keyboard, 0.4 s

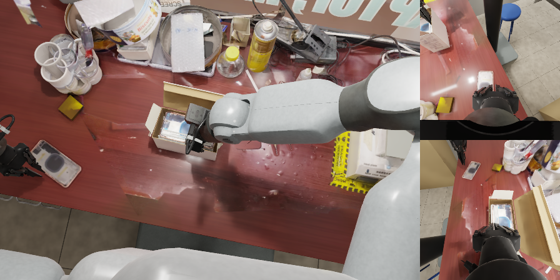R -65 1003 262, -37 93 7, 23 2 97, 8. L -481 1039 177, 29 94 -20, -56 0 -83, 13. Camera 1087, 0 97 26, 100 0 0

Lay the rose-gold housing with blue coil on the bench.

R> a2 r2 w1 i1 x8
